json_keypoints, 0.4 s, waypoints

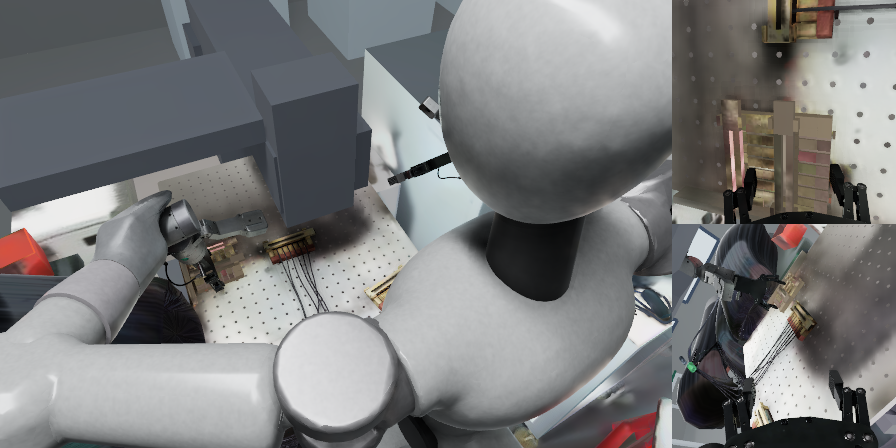R 430 -181 121, 15 97 -20, 62 -25 -74, 70. L 473 253 28, 28 -19 -94, -96 2 -29, 69. Camera -132 297 816, 56 -32 -76, -49 -87 0
{"right": {"points": [411.4, -297.4, 144.7, 402.0, -170.0, 154.6, 457.8, -192.4, 87.9]}, "left": {"points": [438.8, 276.6, 140.8, 429.8, 254.4, 15.0, 515.3, 252.4, 41.0]}}

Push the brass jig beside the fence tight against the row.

{"right": {"points": [407.9, -322.2, 156.0, 402.4, -194.2, 161.9, 457.9, -220.7, 95.7]}, "left": {"points": [448.5, 275.8, 141.6, 439.2, 253.3, 15.7, 525.4, 251.2, 42.1]}}
